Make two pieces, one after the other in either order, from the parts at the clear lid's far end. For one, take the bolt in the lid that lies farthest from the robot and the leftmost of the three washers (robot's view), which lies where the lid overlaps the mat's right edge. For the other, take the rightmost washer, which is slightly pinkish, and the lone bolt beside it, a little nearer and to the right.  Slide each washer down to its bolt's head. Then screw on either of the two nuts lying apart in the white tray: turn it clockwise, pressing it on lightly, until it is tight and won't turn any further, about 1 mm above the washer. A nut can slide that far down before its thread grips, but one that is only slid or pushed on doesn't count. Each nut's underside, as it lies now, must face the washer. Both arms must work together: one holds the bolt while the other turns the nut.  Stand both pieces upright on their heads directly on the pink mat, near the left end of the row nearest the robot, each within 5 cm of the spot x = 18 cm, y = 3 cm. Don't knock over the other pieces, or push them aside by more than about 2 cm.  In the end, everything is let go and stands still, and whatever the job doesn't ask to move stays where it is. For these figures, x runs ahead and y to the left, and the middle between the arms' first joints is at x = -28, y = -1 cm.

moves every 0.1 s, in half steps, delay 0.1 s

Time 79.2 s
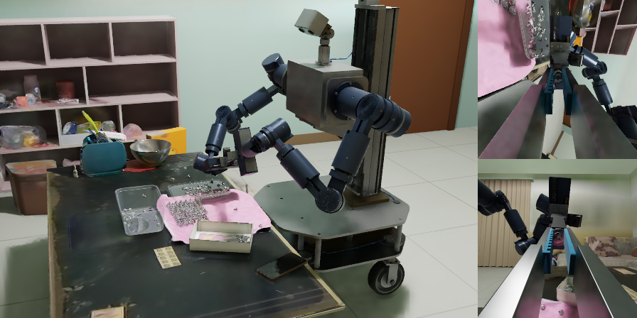C520 R498659691527453416405500469012e486648806 L499659690472548583491412547009e571659597

L499500502471546583491
L500500500486524544491
L500500500498504506491
hold
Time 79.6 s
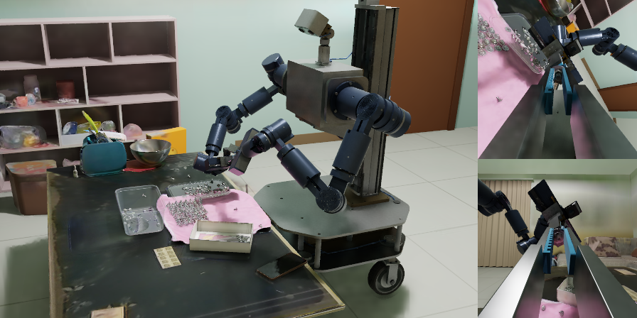C520 R499659691527453416405500469012e486648806 L499659691472548583541427555009e571657594

hold
L500500500488522538491
L502500501476544576491
L501500503473546584491
L499500502471546583491
